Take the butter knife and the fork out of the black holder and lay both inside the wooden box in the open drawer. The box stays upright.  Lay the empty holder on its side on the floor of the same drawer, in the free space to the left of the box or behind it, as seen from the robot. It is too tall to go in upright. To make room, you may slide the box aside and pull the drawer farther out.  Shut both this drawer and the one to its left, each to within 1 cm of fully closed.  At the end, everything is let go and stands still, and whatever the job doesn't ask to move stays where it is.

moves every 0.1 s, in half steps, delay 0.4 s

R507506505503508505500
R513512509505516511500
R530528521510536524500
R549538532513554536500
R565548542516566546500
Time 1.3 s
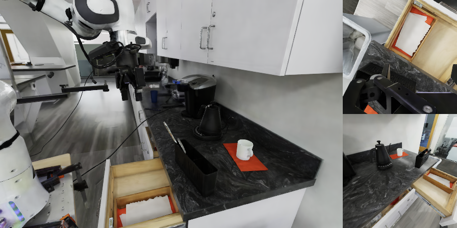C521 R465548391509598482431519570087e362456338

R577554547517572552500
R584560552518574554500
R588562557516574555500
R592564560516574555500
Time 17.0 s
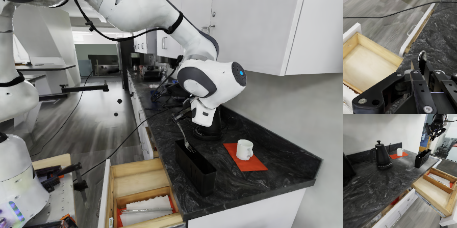C521 R502572415456565562570482569013e431469348

R408622380506460466490
R410620388502458463490
R409622400495454458490
R408622407490452456490
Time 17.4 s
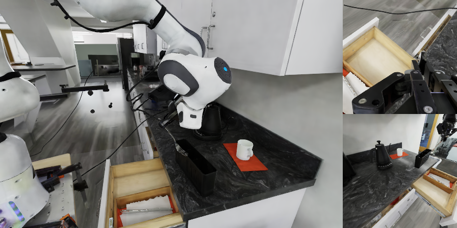C521 R488576402456568558558472577013e421462348

R405626420482450451490
R405628429477448449490
R409634442470448448490
R414638453465450451490
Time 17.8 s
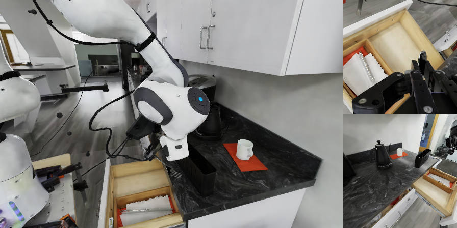C521 R475598386459576550537463586013e420461346

R440642469456456461490
R463650485453464472490
R492628502461476484490
R509610509469486491490
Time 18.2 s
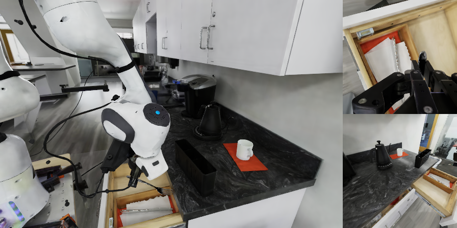C521 R462620374472591531508470595013e420462349

R517576507480494496490
R524548504489496501490
R525528501
R524518499
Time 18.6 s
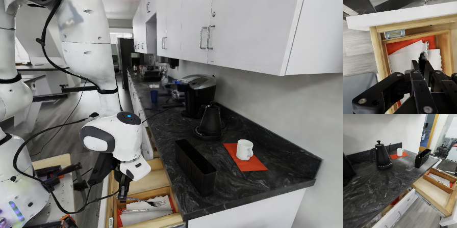C521 R454638370485599505489494599012e430468358

R519514502
R512514507
R508514507
R503512505
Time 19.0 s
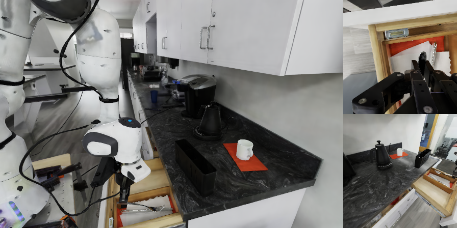C521 R454644370486599498488500599012e435474366

R499506503
hold
hold
R498496501
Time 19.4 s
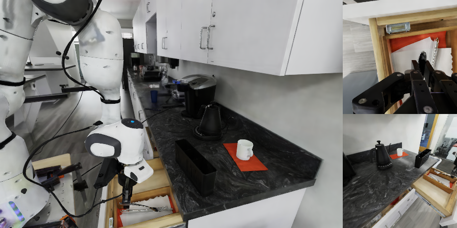C521 R456645370486599498487500599012e436475366

R498496501
hold
hold
hold
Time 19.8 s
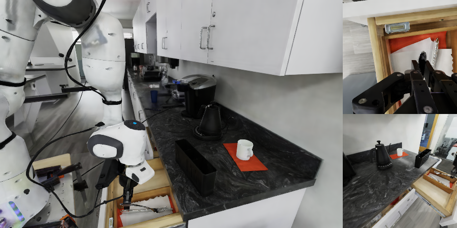C521 R456646371485599498487500599012e438476367

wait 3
R503512501501500493490
R504526500503500487490
R510560502504500476490
R510594502505500469490
R505602502505500473490
R499602503505500482490
R504576507504502489490
R510548511505502493490
R512526512505502496490
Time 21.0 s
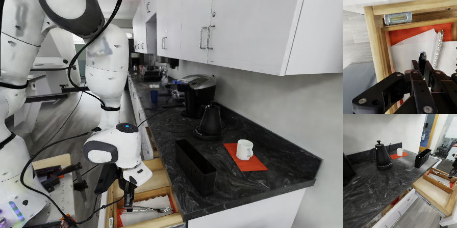C521 R459651370496600498486501599012e443482367

R510512511505502496490
R507508510505502496490
R504508509
R503508505
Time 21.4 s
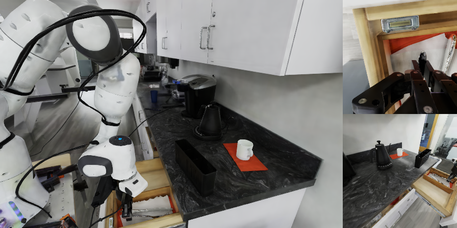C521 R458661370501600498486502599012e452494368

R501508502
R500506500
hold
hold
